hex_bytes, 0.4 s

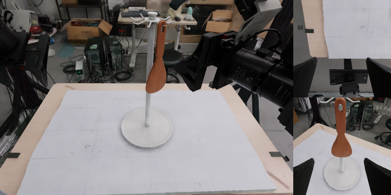R 108 175 335, -55 1 84, 84 1 55, 86. L -290 253 357, -1 89 45, 100 -1 3, 86. Camera 548, 2 64 77, 100 -3 0

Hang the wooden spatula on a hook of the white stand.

done
